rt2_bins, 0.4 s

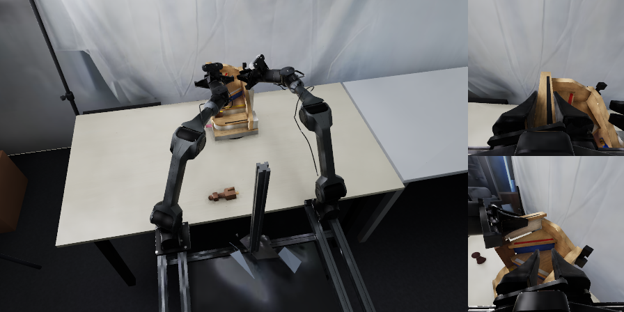R 584 -82 258, 59 75 -30, 80 -59 9, 21. L 592 46 272, 96 3 -26, 3 -100 2, 26. Camera -560 166 1146, 62 -12 -78, -18 -98 0

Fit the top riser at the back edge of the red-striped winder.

0 128 128 128 128 128 128 199 128 128 122 128 128 128 222
